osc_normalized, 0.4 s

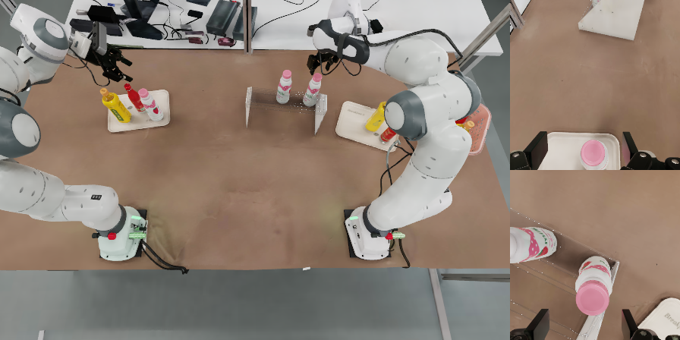R 629 -322 241, 0 3 -100, 35 -94 -2, 72. L 543 460 320, 12 -59 -80, -98 -19 0, 75. Camera -201 -21 1158, 36 -2 -93, 0 -100 2

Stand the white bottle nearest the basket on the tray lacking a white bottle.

[-0.001, 0.005, -0.001, -0.003, -0.003, -0.006, -0.65, 0.000, 0.000, 0.000, 0.000, 0.000, 0.000, -0.72]
